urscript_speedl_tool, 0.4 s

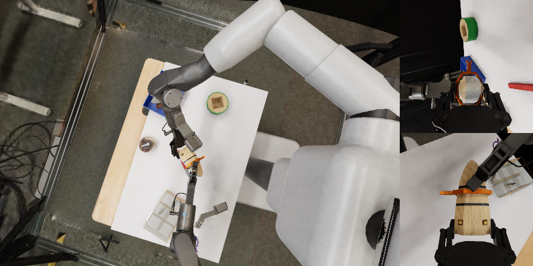R -66 769 -25, 14 70 -70, -79 -34 -50, 59. L -28 755 -83, 12 38 91, -18 92 -36, 50. Camera 927, -1 100 6, 100 1 0

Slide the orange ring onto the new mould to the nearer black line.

speedl(in_tool([0.000, 0.000, 0.000, 0.00, 0.00, 0.00]), a=5) # right
rq_move(192) # right
speedl(in_tool([-0.020, 0.001, 0.020, 0.00, 0.00, 0.00]), a=5) # left
rq_move(230) # left
